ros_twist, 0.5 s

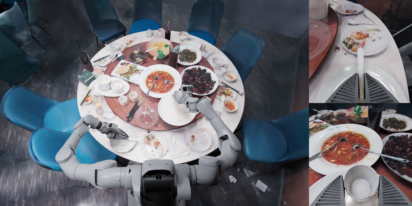R 675 -187 226, 71 14 -69, 19 -98 -1, 78. L 388 221 75, -11 -71 -69, -99 15 0, 11. Camera -164 17 1430, 54 -1 -84, -3 -100 0

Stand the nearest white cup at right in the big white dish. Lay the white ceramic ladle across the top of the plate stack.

right_twist: {linear: {x: -0.001, y: 0.003, z: -0.048}, angular: {x: 0.00, y: 0.01, z: 0.01}}
right_gripper: {position: 0.092}
left_twist: {linear: {x: 0.002, y: -0.002, z: -0.039}, angular: {x: 0.00, y: -0.01, z: 0.00}}
left_gripper: {position: 0.029}
